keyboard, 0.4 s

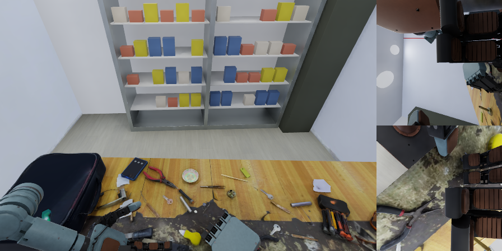R 96 653 211, 20 98 7, 33 0 -94, 28, tips -72 -77 105, -74 -112 111, -53 -126 111, -14 -81 61, 5 -92 52. L -103 477 199, 76 -61 23, 65 66 -39, 146, tips -81 47 121, -118 210 87, -92 222 82, -12 82 61, 8 92 53. Base. Camera 664, 0 61 79, 100 0 0

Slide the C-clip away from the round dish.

R> d1 s19 q1 z2
